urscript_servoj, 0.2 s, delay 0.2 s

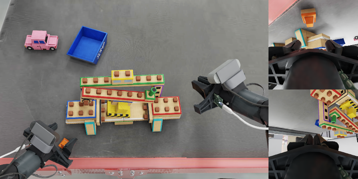R joints -14 64 -55 53 51 -69, 323 -215 243, 68 48 -56, -58 82 1, 0. L joints -6 57 -14 90 -18 -68, 242 182 72, 69 -42 -59, 59 80 12, 57. Camera -6 -4 840, 46 -5 -88, -4 -100 3
servoj([-0.2397, 1.1236, -0.9537, 0.9186, 0.8913, -1.2104]) # right
rq_move(255) # right
servoj([-0.0969, 0.9924, -0.2462, 1.5697, -0.3176, -1.1839]) # left
rq_move(86) # left

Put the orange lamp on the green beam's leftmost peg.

servoj([-0.0558, 1.0312, -0.2113, 1.5129, -0.3542, -1.1790]) # left
rq_move(90) # left
